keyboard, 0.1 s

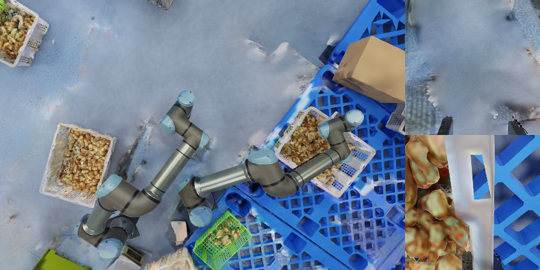R 824 1443 -159, 36 89 -27, 61 -1 79, 16. L -105 1404 -135, -17 87 -47, -81 15 57, 48. Camera 1749, 1 99 -13, 100 -1 0

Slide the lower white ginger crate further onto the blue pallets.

R> d1 w2 x16 L> x1
